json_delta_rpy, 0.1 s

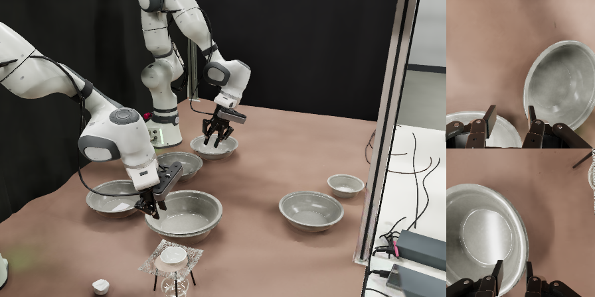R 398 -208 154, 3 29 -96, -11 -95 -29, 31. L 313 352 119, -28 -30 -91, -63 -65 41, 45. Camera 984 -1109 860, -35 83 -43, 92 39 0

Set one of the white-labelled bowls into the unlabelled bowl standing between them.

{"left": {"position": {"x": 5.3, "y": 9.1, "z": -0.8}, "rotation": {"roll": -0.4, "pitch": 0.4, "yaw": -2.2}, "grip": 0.50}}
